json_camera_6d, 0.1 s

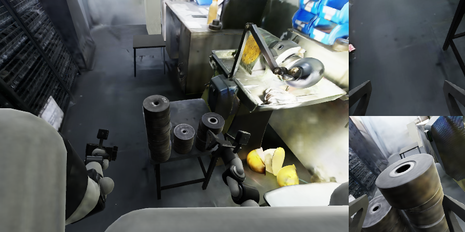R 178 76 705, -22 -68 70, 88 18 45, 89. L -345 163 857, -15 -5 99, 98 15 16, 89. Base. Camera 723, 4 -72 -69
{"right": {"position": [0.178, 0.076, 0.705], "rotation": [0.432, -0.712, -0.554, 0.876, 0.183, 0.446], "gripper": 0.089}, "left": {"position": [-0.345, 0.163, 0.857], "rotation": [0.160, -0.987, -0.022, 0.976, 0.155, 0.155], "gripper": 0.089}, "base": [0.000, 0.000, 0.000]}

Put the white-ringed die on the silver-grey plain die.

{"right": {"position": [0.176, 0.074, 0.705], "rotation": [0.714, -0.599, -0.361, 0.665, 0.421, 0.617], "gripper": 0.090}, "left": {"position": [-0.345, 0.163, 0.857], "rotation": [0.160, -0.987, -0.022, 0.976, 0.155, 0.155], "gripper": 0.089}, "base": [0.000, 0.000, 0.000]}
